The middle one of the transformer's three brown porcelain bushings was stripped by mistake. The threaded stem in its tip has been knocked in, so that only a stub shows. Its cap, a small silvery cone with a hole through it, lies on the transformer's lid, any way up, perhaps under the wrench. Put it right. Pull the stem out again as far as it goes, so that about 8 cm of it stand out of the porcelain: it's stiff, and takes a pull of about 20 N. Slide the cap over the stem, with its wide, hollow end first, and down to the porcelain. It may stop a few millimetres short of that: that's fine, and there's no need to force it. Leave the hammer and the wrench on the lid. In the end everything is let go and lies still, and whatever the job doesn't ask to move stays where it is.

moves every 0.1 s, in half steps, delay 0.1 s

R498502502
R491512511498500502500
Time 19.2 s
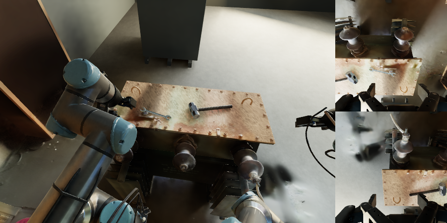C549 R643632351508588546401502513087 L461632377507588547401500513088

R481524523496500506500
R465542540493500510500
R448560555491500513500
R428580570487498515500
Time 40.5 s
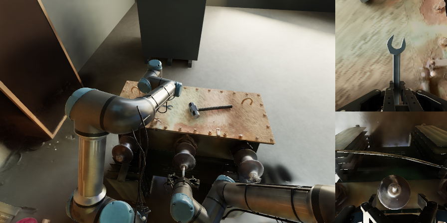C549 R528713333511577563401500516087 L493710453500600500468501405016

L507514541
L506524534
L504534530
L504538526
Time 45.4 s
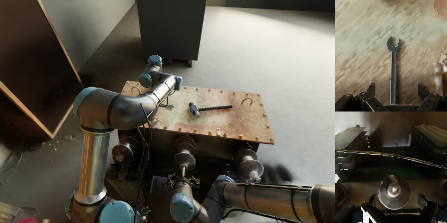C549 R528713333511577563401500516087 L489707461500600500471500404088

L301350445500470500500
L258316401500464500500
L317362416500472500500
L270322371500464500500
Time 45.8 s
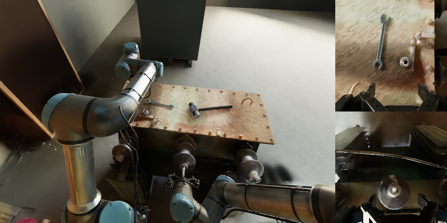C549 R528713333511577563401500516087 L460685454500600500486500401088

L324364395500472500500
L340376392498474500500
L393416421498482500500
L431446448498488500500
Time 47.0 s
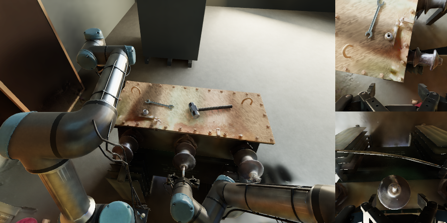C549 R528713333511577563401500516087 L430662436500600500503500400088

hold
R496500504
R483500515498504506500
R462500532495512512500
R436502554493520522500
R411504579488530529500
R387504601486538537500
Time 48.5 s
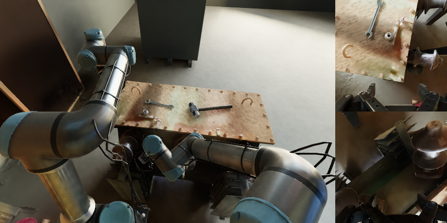C549 R490713373497591542432467565087 L430662436500600500503500400088

R409494681469568548500
R412492697467574552500
R419490709462580556500
R431488712460582556500
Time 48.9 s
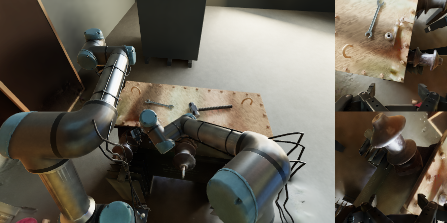C549 R478712395489594533460466585087 L430662436500600500503500400088

R445486707459582554500
R460484694459578552500
R475484679461574546500
R486484659463566542500
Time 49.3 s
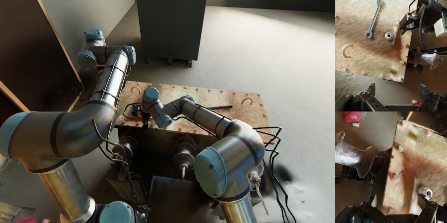C549 R471710420476594523499476597087 L430662436500600500503500400088

R495484638466558536500
R501486614470550530500
R504490590476540525500
R504494564483530517500
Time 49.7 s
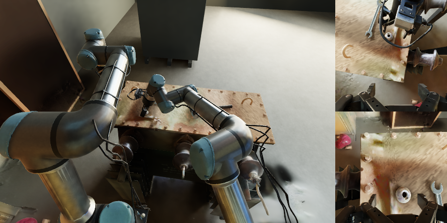C549 R469708437466593517526492596087 L430662436500600500503500400088

R503496540489518511500
R502500524494510508500
R503500512496506504500
R502502506
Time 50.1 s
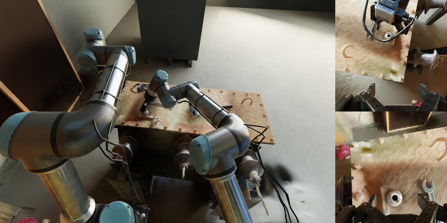C549 R470707443463592515535499594087 L430662436500600500503500400088

R502502504
R502502502
hold
hold
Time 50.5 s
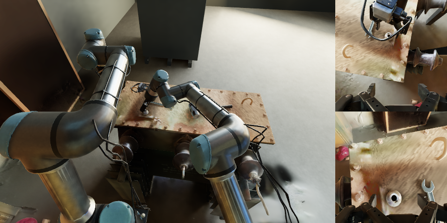C549 R470708444462591514536500593087 L430662436500600500503500400088

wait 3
R498512500500500500472
R496524498500500500472
R494536498500500500472
R492544496
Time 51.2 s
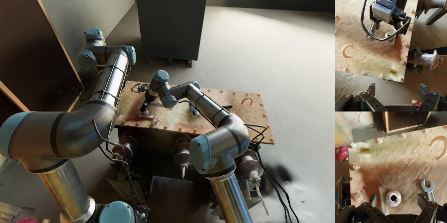C549 R470709444462591514537500593080 L430662436500600500503500400088

R492548494500498500486
R490548493
R490548493
R492540494
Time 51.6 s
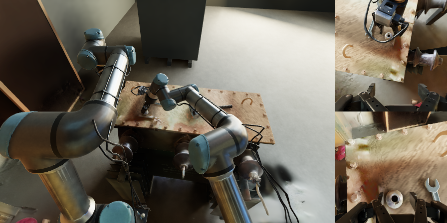C549 R469714444462591514536501593059 L430662436500600500503500400088

R494532496
R496524496
R496520496
R498514496
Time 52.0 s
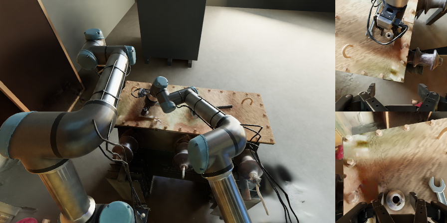C549 R469718443462591514536500593059 L430662436500600500503500400088

R498508498
R498506498500500500460
R498504498500500500460
R498502498500500500460
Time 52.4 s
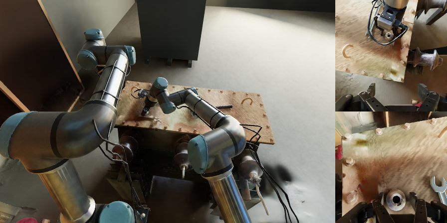C549 R469719443462591514536500593059 L430662436500600500503500400088

hold
R500498496500500500460
R500498496500500498460
R500498496500500498460
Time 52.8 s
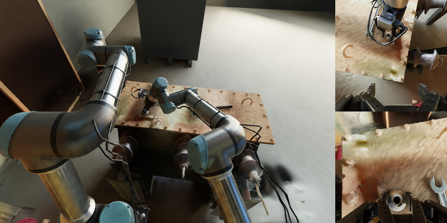C549 R469719443462591515536500593042 L430662436500600500503500400088

R500500496500500498460
hold
hold
hold
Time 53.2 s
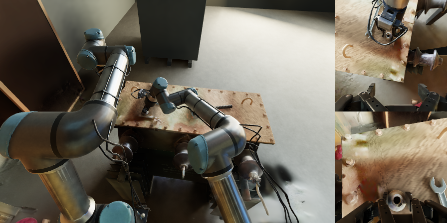C549 R469719443462591515536500593042 L430662436500600500503500400088

hold
R500494496
R500490496
R502478496
R502466496
R502454496
R502444498
R502440498
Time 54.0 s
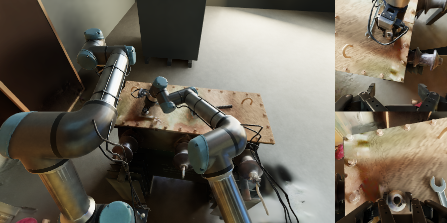C549 R469717443463592514536500593042 L430662436500600500503500400088

R502444498
R504444494
R509446491
R511444489
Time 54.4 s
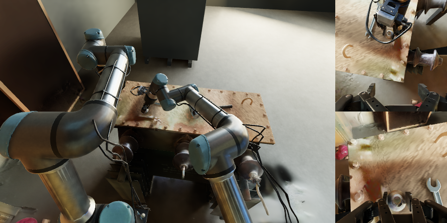C549 R469711442463592514536500593042 L430662436500600500503500400088

R513446485
R513446485
R513446485
R513448485
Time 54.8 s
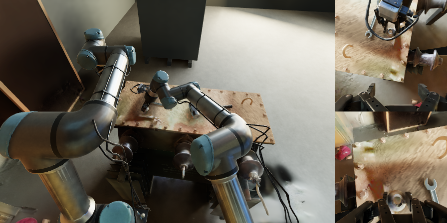C549 R470706440463592514536500593042 L430662436500600500503500400088

R511458489
R508468493
R504478496
R502484498
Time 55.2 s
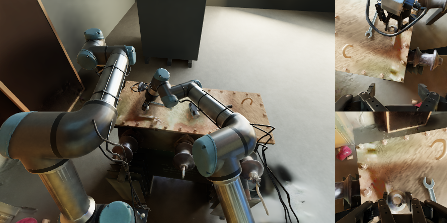C549 R471702439463592514536500593042 L430662436500600500503500400088

R502488500
R500494502
R500498502
hold
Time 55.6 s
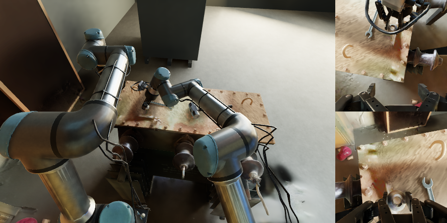C549 R472700438462592515536500593042 L430662436500600500503500400088

hold
R498502498
R497508484502494496490
R492516461509486491490
R490524433513474483490
R486530403519462477490
R488536373526452470490
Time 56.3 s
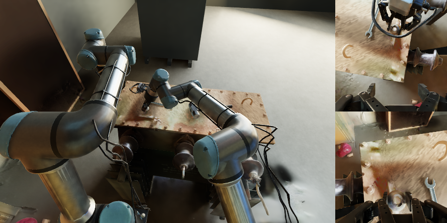C549 R471701435465592516531496595042 L430662436500600500503500400088

R494542345530442464490
R503546320533434458490
R517548299537426452490
R534548280537420448490
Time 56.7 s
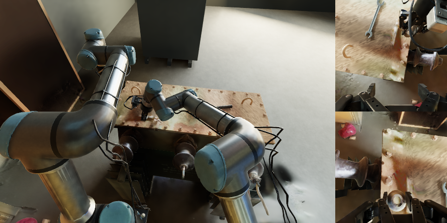C549 R470706418474595520507482598042 L430662436500600500503500400088

R551548265540416442490
R572544254540412440490
R562534310531432454490
R578530307531430452490
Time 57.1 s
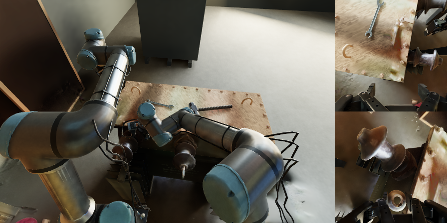C549 R475711391487595529469469590042 L430662436500600500503500400088

R596526304529430450490
R620524287532424444490
R640522278534420438490
R615516329525438451490
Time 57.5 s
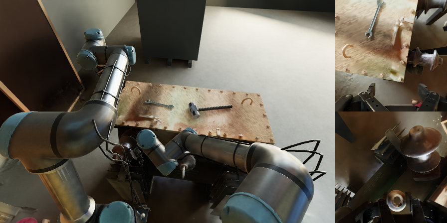C549 R486715367497592539438468571042 L430662436500600500503500400088

R625512335525438451490
R632508346525440451490
R644506345525440449490
R650504351525442449490
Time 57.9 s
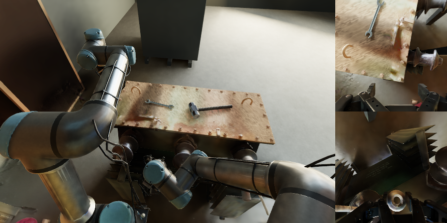C549 R501716346504587549415477548042 L430662436500600500503500400088

R645502365523446451490
R632500384521454457490
R610498409516462465490
R582498433512474475490
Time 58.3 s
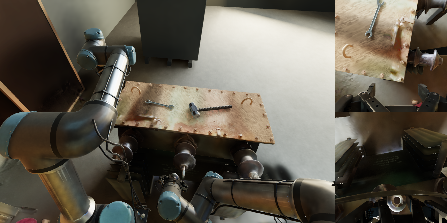C549 R518716330509580559404492526042 L430662436500600500503500400088

R555498457507482484490
R532500476505490490490
R517500487502494494490
R508502493
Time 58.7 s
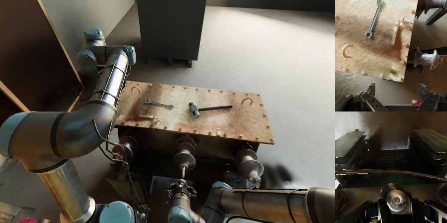C549 R526716323510577563401499517042 L430662436500600500503500400088

R504502496
R504502496
hold
hold
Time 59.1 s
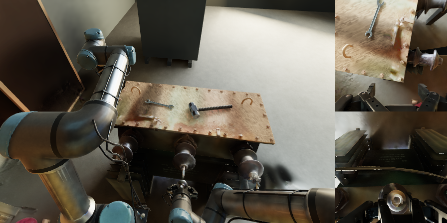C549 R527716323510577563401500516042 L430662436500600500503500400088

hold
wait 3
R499504512
R501510520498502502490
R502512524
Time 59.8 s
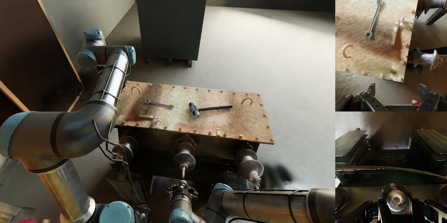C549 R527716323510577563401500516042 L430662436500600500503500400088

R504516528
R504516528
R504516528498500500490
R503514522
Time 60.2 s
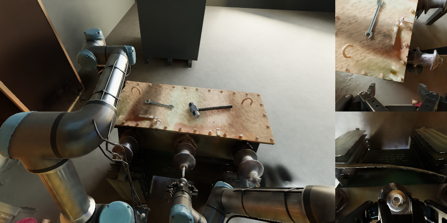C549 R527718326510577563401500516042 L430662436500600500503500400088

R503512520
R503510516
R503510516
R503510516
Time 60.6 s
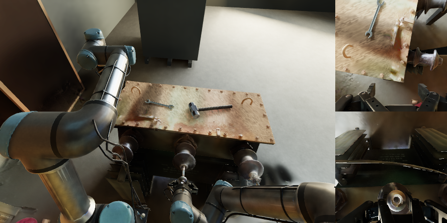C549 R528719328510578562401500516042 L430662436500600500503500400088

R503510516
R503510518
R501508514
R501508514
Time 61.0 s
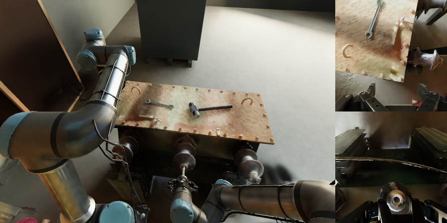C549 R528720330510578562401500516042 L430662436500600500503500400088

R501508512
R501508512
R501508512
R501508512
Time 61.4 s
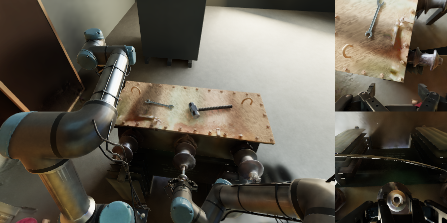C549 R528720332510578562401500516042 L430662436500600500503500400088

R501508512
R501506510
R501506510
R501506508
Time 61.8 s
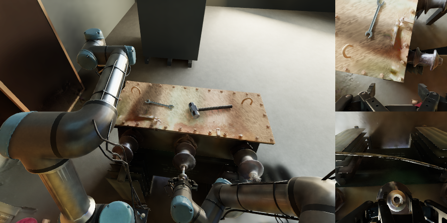C549 R528721333510578562401500516042 L430662436500600500503500400088

R501506508
R501506508
R501506508
R501506508
